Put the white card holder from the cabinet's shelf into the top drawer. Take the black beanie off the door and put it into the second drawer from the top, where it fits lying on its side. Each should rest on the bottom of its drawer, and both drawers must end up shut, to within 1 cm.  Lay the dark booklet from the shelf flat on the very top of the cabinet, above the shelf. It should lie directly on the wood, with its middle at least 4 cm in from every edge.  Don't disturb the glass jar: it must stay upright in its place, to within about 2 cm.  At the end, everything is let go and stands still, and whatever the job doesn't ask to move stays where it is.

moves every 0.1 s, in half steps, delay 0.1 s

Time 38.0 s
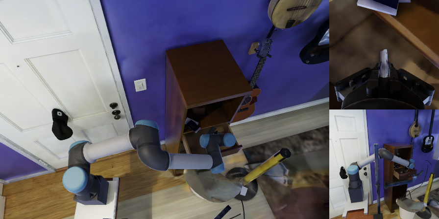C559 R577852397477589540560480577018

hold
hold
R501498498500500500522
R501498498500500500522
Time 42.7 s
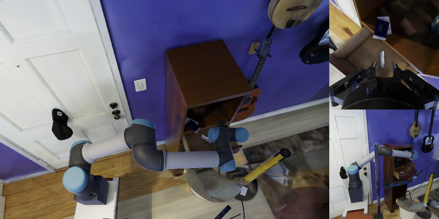C559 R581815389477589540560481577040

R501490498
R501494498
R501496498
hold
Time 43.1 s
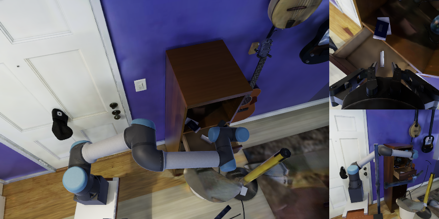C559 R582814389477589540560481577040

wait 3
R500502497501502498500
R506506487503508497500
R513512469504516495500
R517520449505526494500
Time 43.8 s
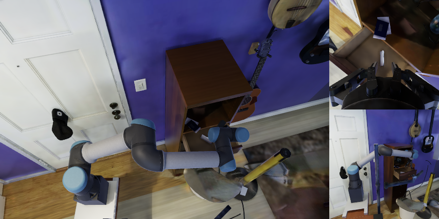C559 R582814388479589541561480576040

R521526429508536491500
R518528410510544488500
R512530395512550486500
R500528385513554485500
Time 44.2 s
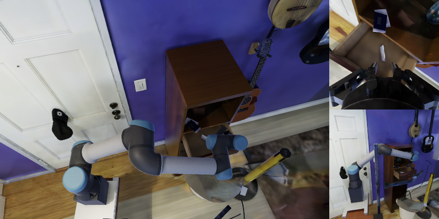C559 R585817379489588546571474565040

R489526380516556484500
R474522382516556484500
R462518387517554486500
R453512398517550486500
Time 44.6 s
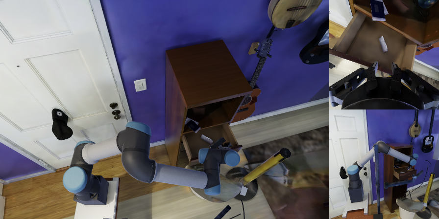C559 R583820363509585552583465543040

R450508411516544487500
R451504427513536490500
R460502448511526493500
R472502468507518495500
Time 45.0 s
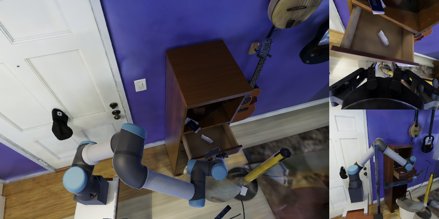C559 R579820354521581554587459528040

R482502485504510498500
R490502494
R494502498
R496502499
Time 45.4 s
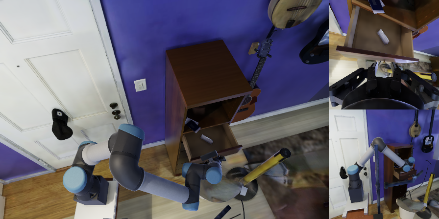C559 R577820351524580555587458524040

R497502500
hold
R499514502
R500526503
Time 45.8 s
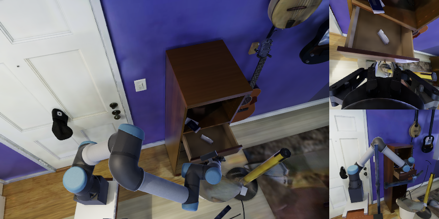C559 R576820351524580555588458524040

R499536504
R499536504
R499542504
R498546506
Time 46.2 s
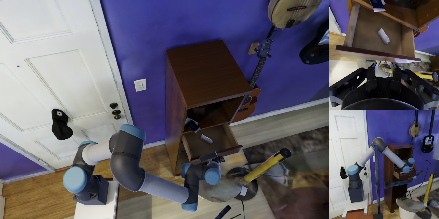C559 R576823351524580555587458523040

R498550506
R496554507
R498556509
R498558509
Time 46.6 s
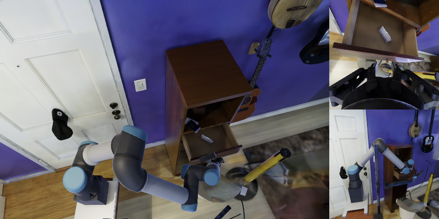C559 R576829352524580555587457523040

R497556510
R494556516501498498500
R493552520
R492552528503498497500
